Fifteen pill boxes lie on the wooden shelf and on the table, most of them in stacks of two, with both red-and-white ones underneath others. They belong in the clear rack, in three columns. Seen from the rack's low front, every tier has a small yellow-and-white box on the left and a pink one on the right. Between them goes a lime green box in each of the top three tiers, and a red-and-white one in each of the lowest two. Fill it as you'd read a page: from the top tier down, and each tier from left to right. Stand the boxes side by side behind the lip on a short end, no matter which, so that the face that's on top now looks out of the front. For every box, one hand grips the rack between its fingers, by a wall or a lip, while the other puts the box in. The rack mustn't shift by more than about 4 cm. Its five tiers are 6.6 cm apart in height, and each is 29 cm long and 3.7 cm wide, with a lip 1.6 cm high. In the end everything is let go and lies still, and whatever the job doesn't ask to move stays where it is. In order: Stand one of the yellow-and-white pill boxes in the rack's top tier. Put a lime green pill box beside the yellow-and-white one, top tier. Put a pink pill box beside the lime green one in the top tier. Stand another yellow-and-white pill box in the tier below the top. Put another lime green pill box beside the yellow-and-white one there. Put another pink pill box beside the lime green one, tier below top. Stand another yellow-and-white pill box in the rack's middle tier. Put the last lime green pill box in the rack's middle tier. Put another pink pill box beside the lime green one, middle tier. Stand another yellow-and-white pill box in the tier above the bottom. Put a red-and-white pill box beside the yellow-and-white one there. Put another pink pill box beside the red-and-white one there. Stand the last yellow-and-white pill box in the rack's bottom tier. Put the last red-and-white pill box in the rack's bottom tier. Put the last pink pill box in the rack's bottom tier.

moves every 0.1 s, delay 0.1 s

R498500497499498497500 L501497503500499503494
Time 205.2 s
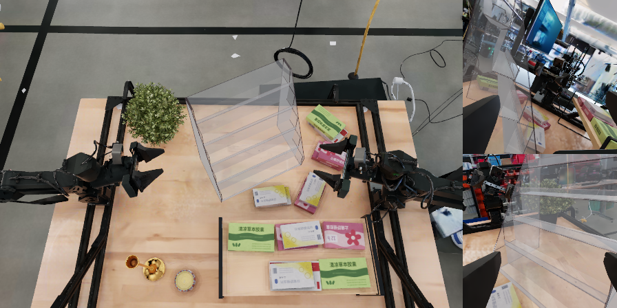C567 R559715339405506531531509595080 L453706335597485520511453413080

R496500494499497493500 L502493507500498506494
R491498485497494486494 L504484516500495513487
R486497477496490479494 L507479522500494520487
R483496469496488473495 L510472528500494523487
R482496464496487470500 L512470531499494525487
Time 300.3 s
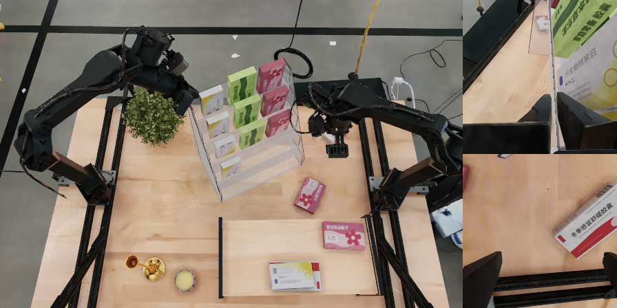C567 R579731365512599509509490599079 L478685373571569513541473413003

R517528536487538491500
R512531537487538489500
R508529532489532489500
R506526528491527490500
R503518518494518493500
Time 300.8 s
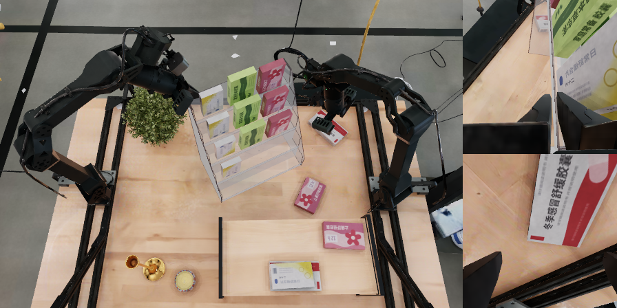C567 R586745382525594478565500576079 L478685373571569513541473413003

R502511511496512495500
R501505505498505498500
R500502501
hold
hold
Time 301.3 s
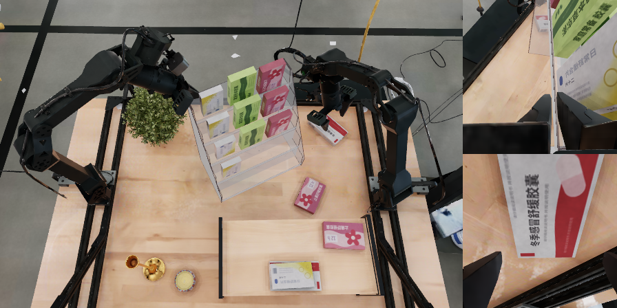C567 R587750386527591470576499566079 L478685373571569513541473413003

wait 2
R500505499
R500510498
R501516499
R501519499
R501520499
R501519499
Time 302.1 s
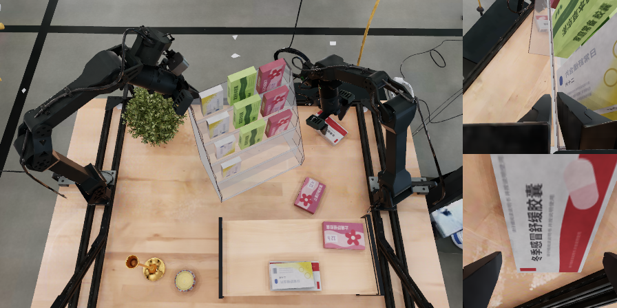C567 R587756385527591470575499566079 L478685373571569513541473413003

R501515499
R501511499
R501505500500500500494
R500502500500500500494
R500501500500500500487
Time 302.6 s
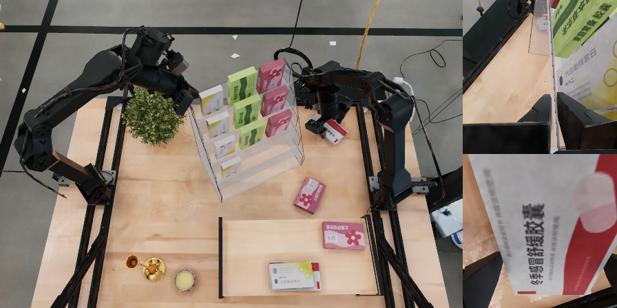C567 R588761384527591470575499566076 L478685373571569513541473413003

R500501500500500500487
R500501500499500500487
R500501500499500500487
R500500500500500500487
R500501500500500500494
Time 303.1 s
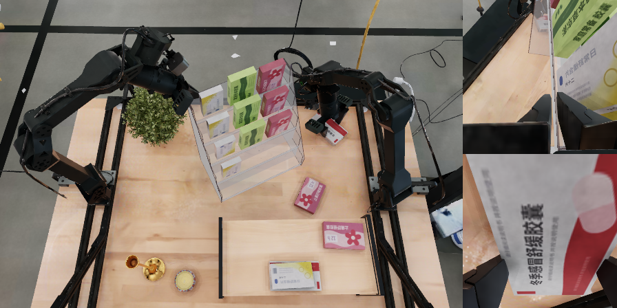C567 R588761384527591469576500566064 L478685373571569513541473413003

R501501500500500500494
R501494500500500500494
R501488499500500500504
R499478498
R499471496502500501500
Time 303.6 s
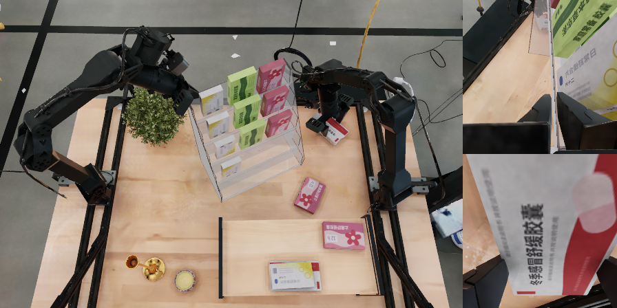C567 R588758384527591470576500566064 L478685373571569513541473413003

R496467486509500505500
R494466476515500510500
R490467467519500513500
R487467464521500514500
R480467461524500516500
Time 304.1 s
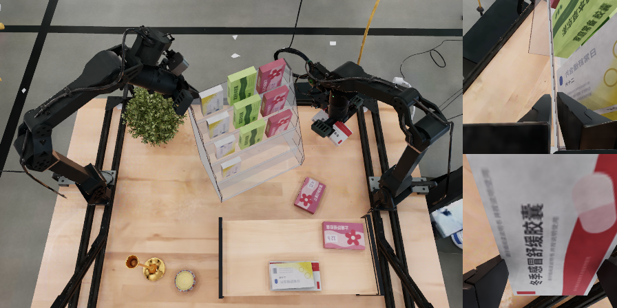C567 R584742374514599491575496566064 L478685373571569513541473413003

R476466460526499518500
R466471463525500519500
R460476466524501520500
R451484472523503519500
R444488475522504518500
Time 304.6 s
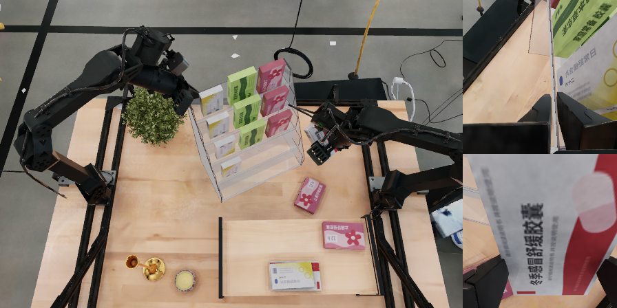C567 R568727356484593534577490563064 L478685373571569513541473413003

R439492478523506518500
R438494479523508519500
R439496479523509520500
R441495480522509521500
R450496483519507518500
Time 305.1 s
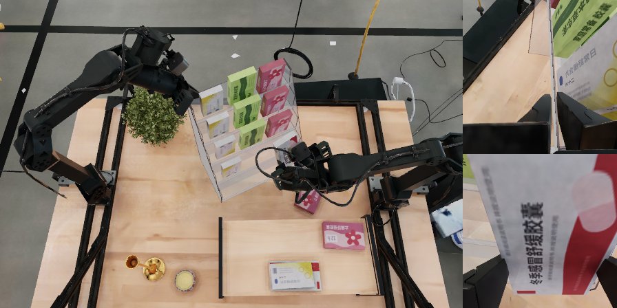C567 R538725345465562570586493550064 L478685373571569513541473413003

R459497486515507515500
R474499491510505510500
R484499494507503507500
R493499498503501503500
R497500499
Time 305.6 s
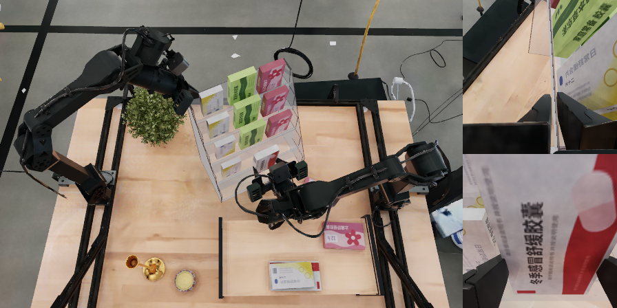C567 R522724340461539583591500543064 L478685373571569513541473413003

hold
hold
R497500506
R494501512
R491502517
R490504519
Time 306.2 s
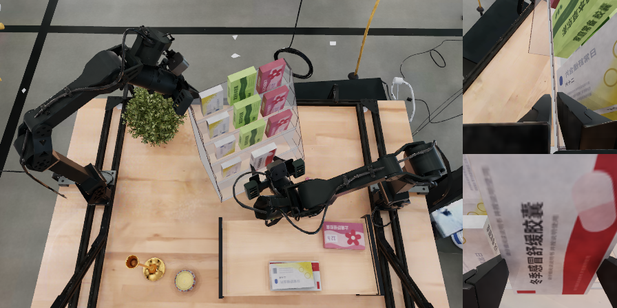C567 R520724343461538584591501542064 L478685373571569513541473413003

R491508518501500500500
R492513516
R495518509
R498520503
R500517500
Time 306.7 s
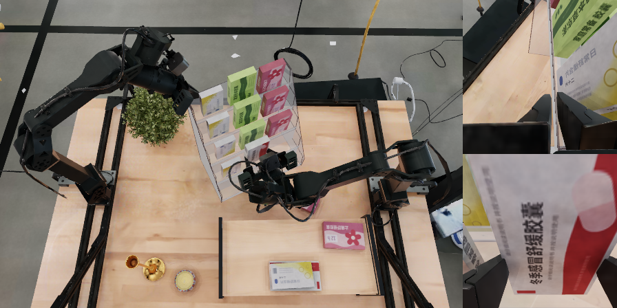C567 R517730350461538584591500543064 L478685373571569513541473413003

R500512500
R500507499500500500516
R500503499500500500516
R500500500500500500511
hold
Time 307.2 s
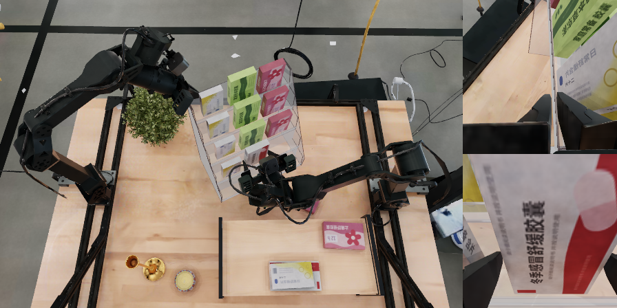C567 R517735350460538584590500543078 L478685373571569513541473413003

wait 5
R502499495
R505496491
R509493484499500500500
R511490481
R515497484490501501500
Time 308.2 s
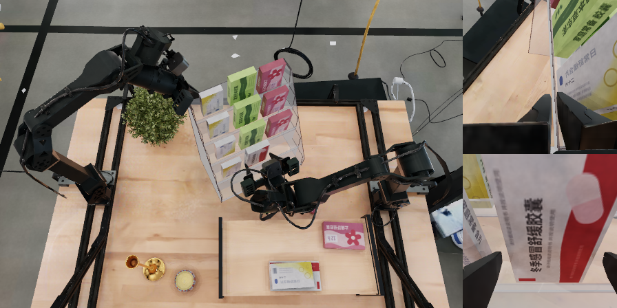C567 R519733345461538584590500543078 L478685373571569513541473413003

R518505490481501502500
R524512492471504502500
R529517491465505501500
R532518490462508500500
R532518490462510499500
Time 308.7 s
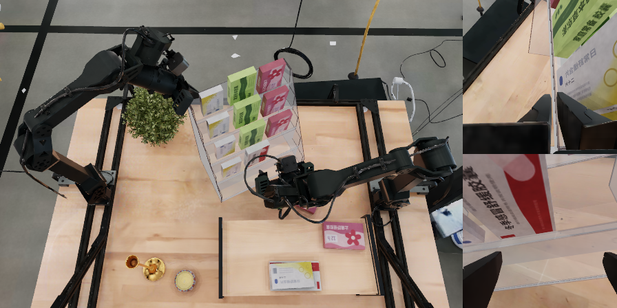C567 R529736340464565567593517533078 L478685373571569513541473413003

R532516489463512497500
R533516489463513497500
R533516487463514496500
R533515487464515496500
R533514487465516496500
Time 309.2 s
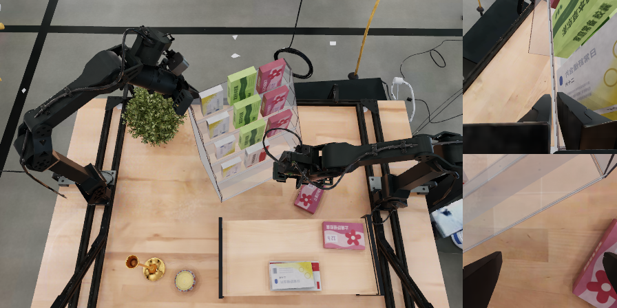C567 R547744334478596515597524492078 L478685373571569513541473413003

R533514487465517495500
R529512488468516496500
R526511488472514496500
R518507492482510497500
R511504494488507498500
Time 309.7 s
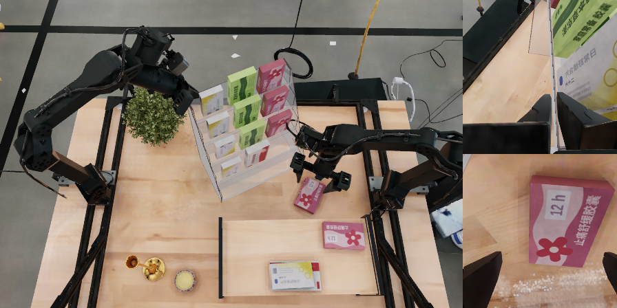C567 R562749328481593469590504457078 L478685373571569513541473413003

R504501498495503500500
hold
hold
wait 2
R500505499
R498510499
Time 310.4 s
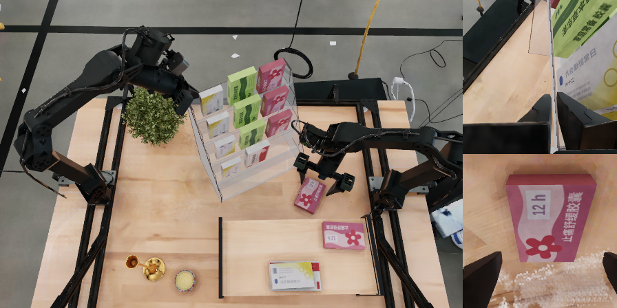C567 R563750327480591463588500453078 L478685373571569513541473413003

R498516499
R498519498
R499519498
R498518498
R498514499
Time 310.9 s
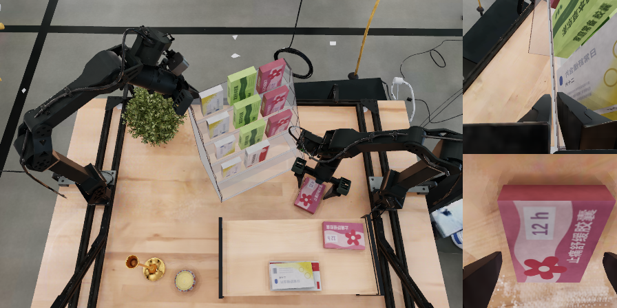C567 R563758326480591463588500453078 L478685373571569513541473413003

R499511499
R500506500500501500494
R500503500500500500494
R500500500500500500487
R500499500500500500487
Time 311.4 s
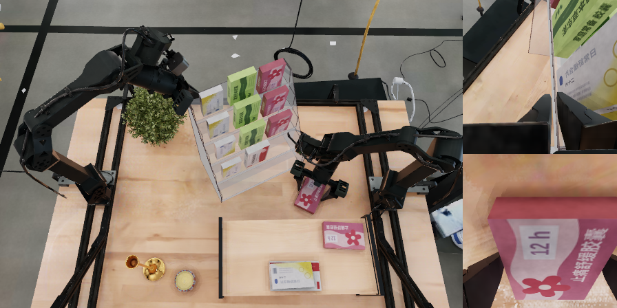C567 R562762325480591463588500453072 L478685373571569513541473413003

R500500500500500500487
R499500500500500500487
R500500500500500499494
R500500501500500500494
R500500501500500500494
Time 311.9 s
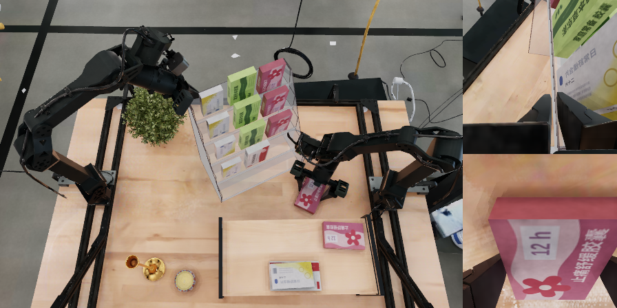C567 R563762325481591463588500453068 L478685373571569513541473413003

R500500500500500500504
hold
hold
R500493500
R500485500
R499478501502499500500
